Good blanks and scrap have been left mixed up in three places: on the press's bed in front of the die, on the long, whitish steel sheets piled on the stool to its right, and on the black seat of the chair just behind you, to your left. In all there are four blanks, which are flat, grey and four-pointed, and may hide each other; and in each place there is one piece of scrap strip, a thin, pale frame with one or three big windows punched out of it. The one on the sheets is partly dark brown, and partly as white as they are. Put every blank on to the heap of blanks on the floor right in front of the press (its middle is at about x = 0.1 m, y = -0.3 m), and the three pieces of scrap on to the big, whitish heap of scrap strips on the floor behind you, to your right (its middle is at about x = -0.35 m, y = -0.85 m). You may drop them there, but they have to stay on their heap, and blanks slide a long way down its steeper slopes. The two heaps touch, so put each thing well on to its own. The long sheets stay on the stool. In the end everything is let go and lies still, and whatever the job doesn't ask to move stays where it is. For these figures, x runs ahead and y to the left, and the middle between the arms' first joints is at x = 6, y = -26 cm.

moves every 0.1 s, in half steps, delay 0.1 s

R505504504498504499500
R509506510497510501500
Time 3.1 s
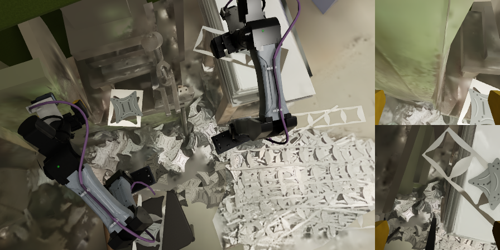C578 R534691359480589541590500544093 L400688301465554577591501541093

R516514519493520502500
R523520528490528503500
R534526539489540502500
R541528544489548502500
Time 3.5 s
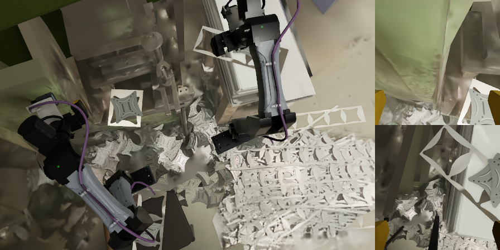C578 R535692361481590538592502539093 L400688301465554577591501541093

R546528548489552502500
R550528549490554503500
R551528550490556503500
R550524549493556502500
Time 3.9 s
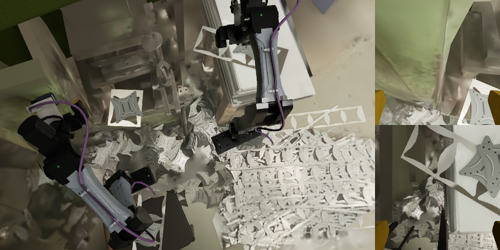C578 R540699367489594532598506518093 L400688301465554577591501541093

R550524549493556502500
R550524549493556502500
R552526548494558500500
R555528547494558500500
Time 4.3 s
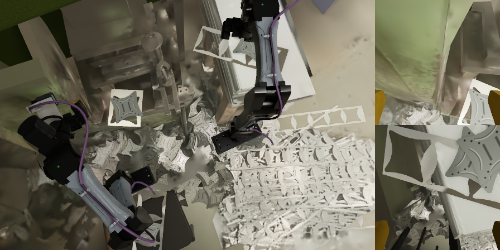C578 R547707375496597526599507489093 L400688301465554577591501541093

R554530543494558500500
R556530543494558500500
R555534541492558499500
R555536541492558499500
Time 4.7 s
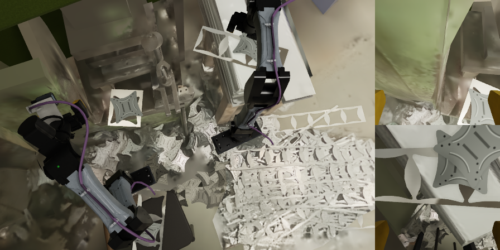C578 R554714382501598520593506463093 L400688301465554577591501541093

R556538537493558497500
R557540535493558497500
R556542532493558497500
R554542532493558497500
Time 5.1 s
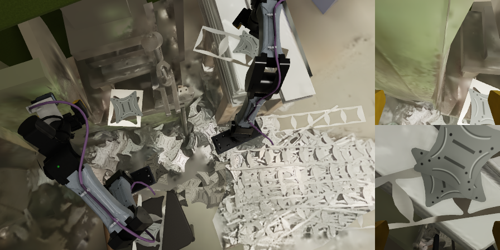C578 R561721387505599513580504440093 L400688301465554577591501541093

R541528520495544496500
R538524517495540496500
R535522514495536496500
R535524514493534495500
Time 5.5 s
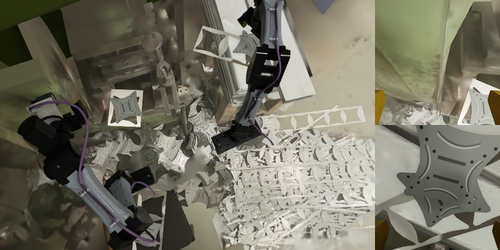C578 R566728392507599508566502425093 L400688301465554577591501541093

R533524509493530495500
R528520505493526495500
R525514503495522496500
R525514503495520496500
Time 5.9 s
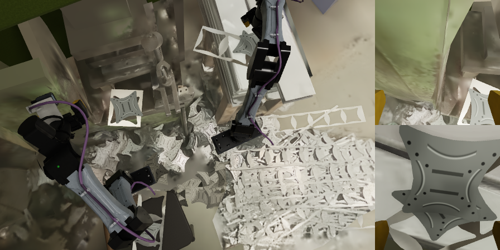C578 R569732394507600505556500417093 L400688301465554577591501541093

R523516502493518495500
R523516502493518495500
R523516502493518495500
R520510499496514494500
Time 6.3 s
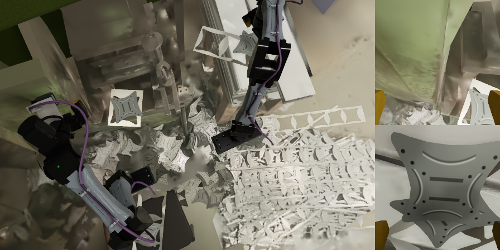C578 R570735395507600503551499414093 L400688301465554577591501541093

R520504499496512494500
R517502496496508494500
R515500495496506494500
R515502495496506494500
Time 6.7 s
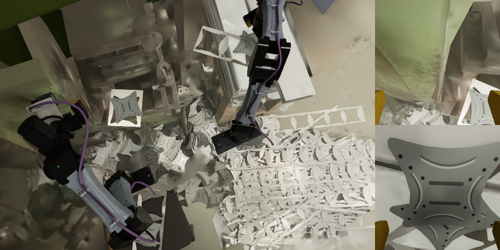C578 R571735395507600503548499412093 L400688301465554577591501541093

R515502495496506494500
R513502494495506496500
R510502495
R505500493
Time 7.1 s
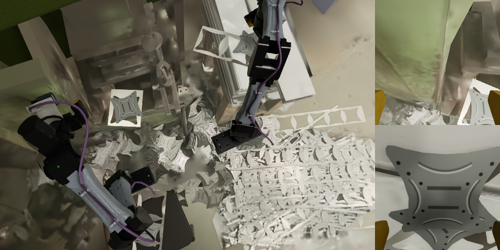C578 R572736395509600503546498411093 L400688301465554577591501541093

R499500491
R497500490
R497500492
R498498495
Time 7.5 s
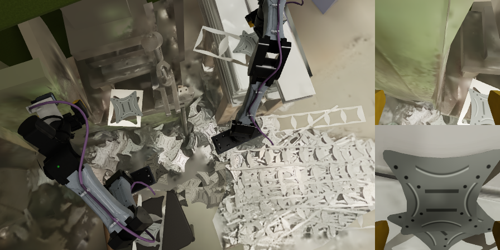C578 R573736395510599502545497411093 L400688301465554577591501541093

hold
hold
hold
hold
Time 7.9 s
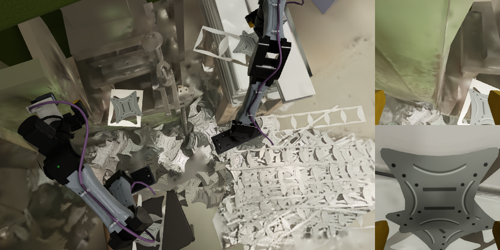C578 R573735395510599501545496411093 L400688301465554577591501541093

R502518501501498503500
R506530502503500503500
R507540503
R507540509507500505500
R505532515509498505500
R502524516509498505500
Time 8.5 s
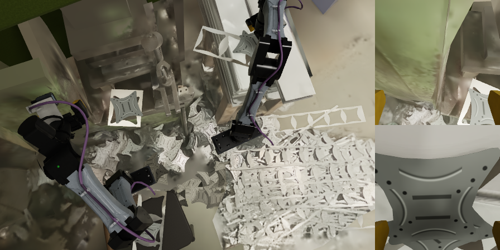C578 R575740393510600498544494410093 L400688301465554577591501541093

R499516514509496505500
R495514513507496505500
R494514510506496507500
R493512508506496507500
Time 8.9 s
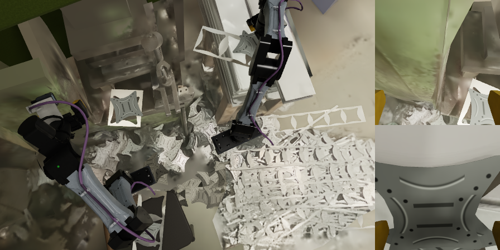C578 R575741394510599500543496410093 L400688301465554577591501541093

R493512508504496506500
R493508506505496504500
R497506507506496502500
R499512504
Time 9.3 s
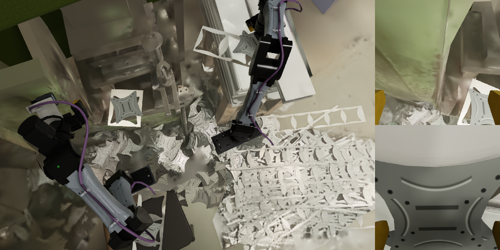C578 R575743395508600501544497410093 L400688301465554577591501541093

R500510504
R503510503
R503508503
R502508501
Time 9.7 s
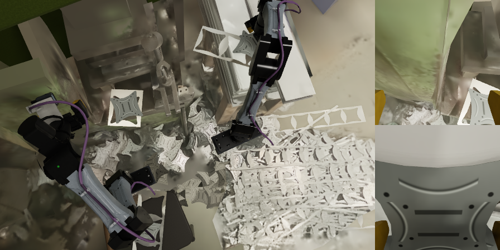C578 R575745395508600501545498411093 L400688301465554577591501541093

R502508501
R502508501
R501502503
R500496504
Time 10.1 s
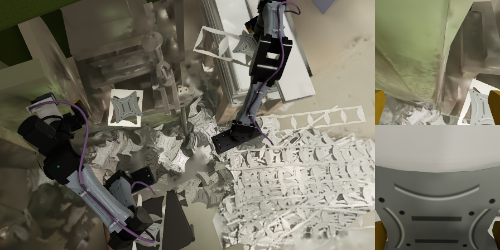C578 R575746395508600502545498411093 L400688301465554577591501541093

R501496503
hold
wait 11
R499498502500502500472
R499498502500502500472
